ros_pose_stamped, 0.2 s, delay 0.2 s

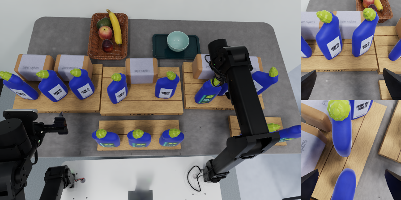R 344 -348 238, 17 -48 -86, -94 -33 0, 87. L 197 300 293, 78 -1 -62, -1 -100 -1, 87. Camera -7 8 932, 37 -7 -93, -4 -100 6
right_pose: {position: {x: 0.3443, y: -0.3480, z: 0.2383}, orientation: {x: 0.788, y: -0.556, z: 0.217, w: 0.153}}
right_gripper: {position: 0.0874}
left_pose: {position: {x: 0.1974, y: 0.3003, z: 0.2934}, orientation: {x: 0.900, y: -0.007, z: 0.435, w: 0.000}}
left_gripper: {position: 0.0871}

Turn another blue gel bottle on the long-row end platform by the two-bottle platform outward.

right_pose: {position: {x: 0.3449, y: -0.4230, z: 0.2580}, orientation: {x: 0.948, y: -0.230, z: 0.212, w: 0.053}}
right_gripper: {position: 0.0875}
left_pose: {position: {x: 0.1973, y: 0.3003, z: 0.2936}, orientation: {x: 0.901, y: -0.007, z: 0.434, w: 0.001}}
left_gripper: {position: 0.0877}
